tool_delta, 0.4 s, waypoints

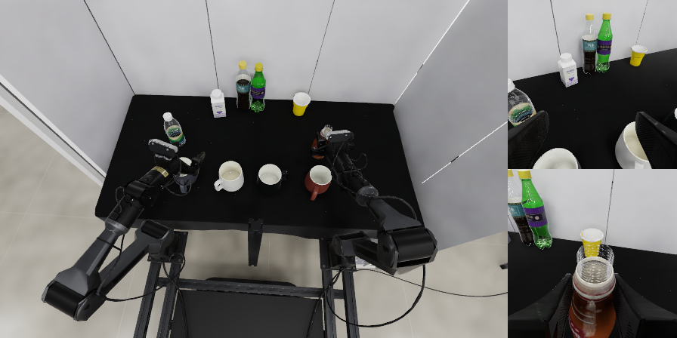R 259 748 527, -15 31 94, 99 0 16, 40. L -193 701 433, 39 39 83, 91 -2 -41, 88. Camera 934, 1 88 47, 100 -2 0

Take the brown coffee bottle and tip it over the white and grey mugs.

R498502493499500489460 L500500500501500500501
